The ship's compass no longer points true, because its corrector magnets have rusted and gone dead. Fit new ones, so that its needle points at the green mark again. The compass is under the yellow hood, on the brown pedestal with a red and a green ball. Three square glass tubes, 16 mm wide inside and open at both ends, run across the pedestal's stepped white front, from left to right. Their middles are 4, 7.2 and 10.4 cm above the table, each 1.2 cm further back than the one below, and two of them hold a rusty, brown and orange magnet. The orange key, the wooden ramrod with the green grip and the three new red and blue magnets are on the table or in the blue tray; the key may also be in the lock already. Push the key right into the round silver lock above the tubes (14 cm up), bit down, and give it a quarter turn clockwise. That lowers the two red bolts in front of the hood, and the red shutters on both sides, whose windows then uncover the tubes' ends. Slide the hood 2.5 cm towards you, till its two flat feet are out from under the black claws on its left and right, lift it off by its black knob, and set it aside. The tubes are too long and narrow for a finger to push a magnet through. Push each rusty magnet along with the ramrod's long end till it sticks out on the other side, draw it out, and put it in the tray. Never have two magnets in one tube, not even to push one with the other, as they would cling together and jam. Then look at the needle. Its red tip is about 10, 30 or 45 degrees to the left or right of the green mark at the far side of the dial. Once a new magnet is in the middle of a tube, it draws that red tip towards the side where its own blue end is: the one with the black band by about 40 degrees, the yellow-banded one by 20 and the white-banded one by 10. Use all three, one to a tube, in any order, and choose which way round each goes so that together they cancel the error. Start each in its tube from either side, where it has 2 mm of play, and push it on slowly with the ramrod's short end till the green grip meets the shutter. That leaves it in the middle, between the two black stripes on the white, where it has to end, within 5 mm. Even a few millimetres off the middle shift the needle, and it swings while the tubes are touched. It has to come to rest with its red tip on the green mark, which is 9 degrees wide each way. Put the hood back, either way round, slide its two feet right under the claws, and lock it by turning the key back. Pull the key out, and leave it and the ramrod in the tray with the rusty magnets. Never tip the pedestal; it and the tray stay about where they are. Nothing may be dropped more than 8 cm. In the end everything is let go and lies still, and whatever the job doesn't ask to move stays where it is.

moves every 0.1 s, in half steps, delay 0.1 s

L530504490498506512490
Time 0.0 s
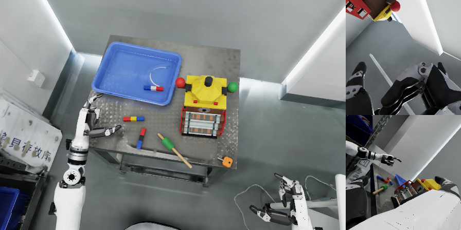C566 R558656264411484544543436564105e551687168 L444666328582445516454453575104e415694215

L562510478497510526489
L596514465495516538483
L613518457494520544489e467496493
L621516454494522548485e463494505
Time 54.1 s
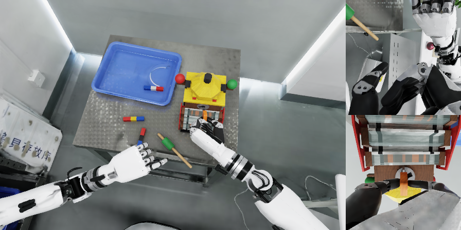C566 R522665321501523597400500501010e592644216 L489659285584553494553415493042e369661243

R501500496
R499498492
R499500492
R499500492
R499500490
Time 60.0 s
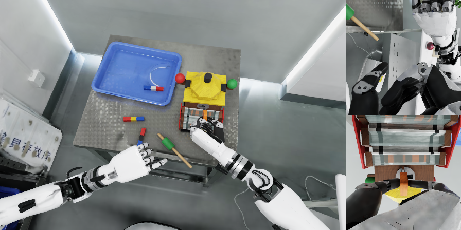C566 R522665321501523597400500501010e592644217 L489659285584553494553415493042e369661243

R500500500
R500500500
hold
hold
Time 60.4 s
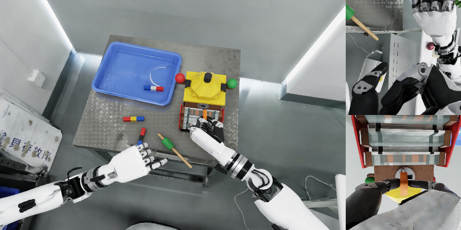C566 R522665322501523597400500501010e592644217 L489659285584553494553415493042e369661243

hold
R501500496
R499500492
R500500488
R499500490
R499500490
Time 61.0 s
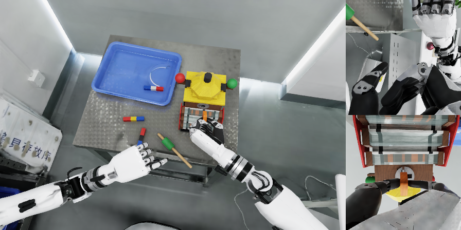C566 R522665320501523597400500502010e592644216 L489659285584553494553415493042e369661243

R497500490500498500495
R497500490
R497498494500496500495
R494498497
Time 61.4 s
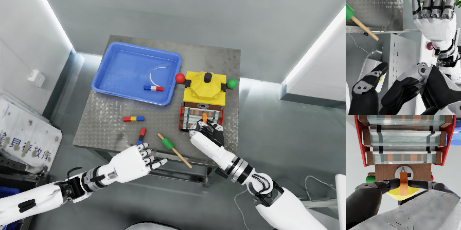C566 R521664318500523597400499500010e592643215 L489659285584553494553415493042e369661243

R494496501500496500495
R494494501
R494494503500498500495
R495498505
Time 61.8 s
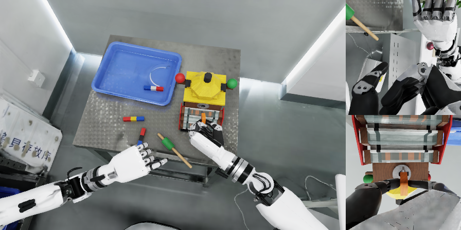C566 R521664318498522597400500498010e592643215 L489659285584553494553415493042e369661243

R497498508
R499500506
R499498506
R499498506
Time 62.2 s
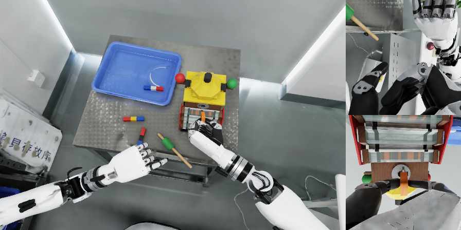C566 R520664320498522597400500498010e592643216 L489659285584553494553415493042e369661243

R499498506
R499500506
R499500508
R499498508
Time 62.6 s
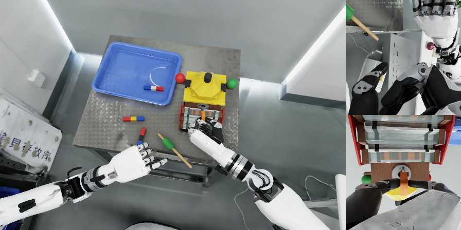C566 R521664321498522597400500498010e592643217 L489659285584553494553415493042e369661243

R499498506
R499498506
R499498506
R499498506
